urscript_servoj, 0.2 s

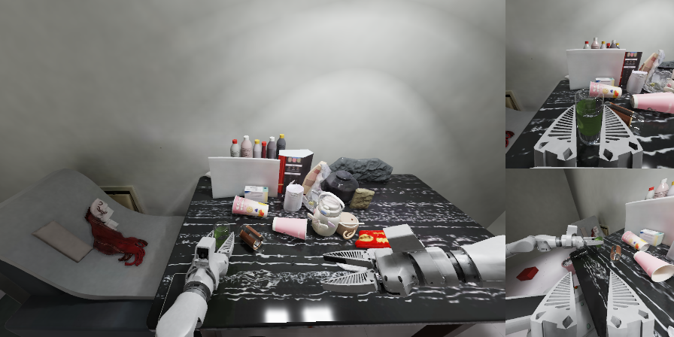R joints -98 -52 36 -126 39 -27 66, 309 -174 192, 23 85 -48, 89 -38 -25, 84. L joints 91 1 11 -130 6 18 3, 482 133 105, 94 -10 -34, -11 -99 0, 63. Base. Camera 47 26 676, 84 0 -54, 0 -100 0
servoj([-1.7116, -0.9011, 0.6218, -2.1981, 0.6861, -0.4681, 1.1502]) # right
rq_move(76) # right
servoj([1.5945, 0.0128, 0.1853, -2.2624, 0.1019, 0.3169, 0.0439]) # left
rq_move(121) # left
set_base([0.000, 0.000, 0.0000])

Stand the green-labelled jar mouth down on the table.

rq_move(72) # right
servoj([1.7343, 0.0397, 0.1652, -2.3189, 0.0933, 0.2320, 0.0428]) # left
rq_move(129) # left
set_base([0.000, 0.000, 0.0005])
